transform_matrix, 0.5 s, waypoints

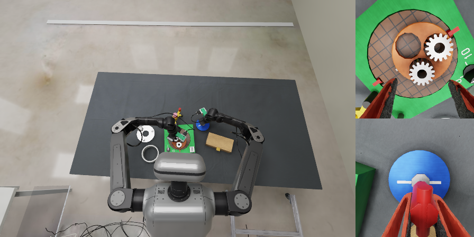R 505 -178 76, 18 6 -98, 41 -91 2, 22. L 373 33 121, -8 -15 -98, -86 52 -1, 60. Camera 78 5 1225, 37 1 -93, 3 -100 0
right matrix: 0.896 0.408 0.176 0.505 0.404 -0.913 0.061 -0.178 0.185 0.016 -0.983 0.076; gripper: 0.022
left matrix: -0.510 -0.856 -0.083 0.373 -0.842 0.516 -0.155 0.033 0.175 -0.009 -0.984 0.121; gripper: 0.060

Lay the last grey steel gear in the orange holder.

right matrix: 0.896 0.408 0.174 0.505 0.404 -0.913 0.062 -0.179 0.184 0.015 -0.983 0.076; gripper: 0.001
left matrix: 0.036 -0.999 0.012 0.433 -0.959 -0.038 -0.279 0.173 0.280 -0.001 -0.960 0.107; gripper: 0.061
